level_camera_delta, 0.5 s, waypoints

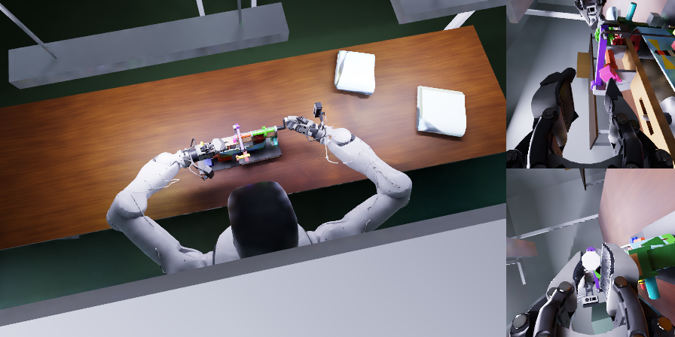R 155 1219 518, -85 18 50, 6 97 -25, 17. L -136 1195 383, 94 5 33, -1 99 -13, 29. Camera 1425, 0 97 23, 100 1 0

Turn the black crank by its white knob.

R499511505500501500487 L500500500500500500501
